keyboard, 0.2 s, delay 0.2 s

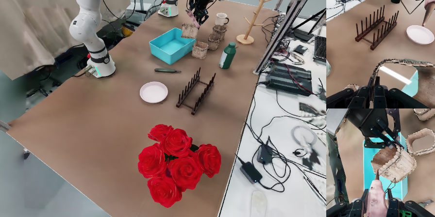R 169 424 1002, -30 82 48, 59 56 -58, 34. L 234 547 1086, -11 68 -73, -99 -12 4, 5. Camera 776, -1 81 58, 100 2 0

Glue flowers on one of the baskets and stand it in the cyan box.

R> f1 x34 L> a21 f1 w4 i5 q6 j1 x5
